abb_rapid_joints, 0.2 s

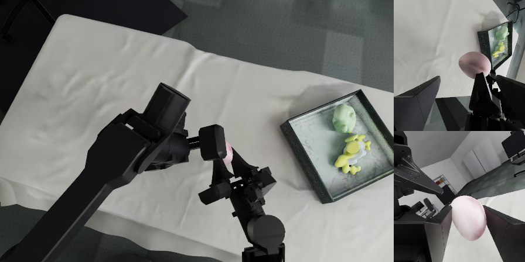R joints 22 111 42 72 -14 37, 441 -22 220, 80 60 5, 51 -63 -59, 41. L joints -20 113 108 -59 20 -44, 422 32 248, 27 -47 -84, 25 -81 53, 86. Camera 269 -3 844, 32 8 -94, 25 -97 0
T_ROB_R: MoveAbsJ [22.3,111.3,42.2,71.9,-14.2,37.0], vmax, fine, tool0;
T_ROB_R: g_MoveTo 40.7;
T_ROB_L: MoveAbsJ [-19.9,112.5,108.4,-59.5,20.2,-43.7], vmax, fine, tool0;
T_ROB_L: g_MoveTo 86.0;

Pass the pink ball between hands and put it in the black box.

T_ROB_R: MoveAbsJ [19.2,114.3,53.7,56.0,-12.3,36.6], vmax, fine, tool0;
T_ROB_R: g_MoveTo 0.0;
T_ROB_L: MoveAbsJ [-16.2,104.8,99.0,-54.1,17.0,-43.8], vmax, fine, tool0;
T_ROB_L: g_MoveTo 85.8;
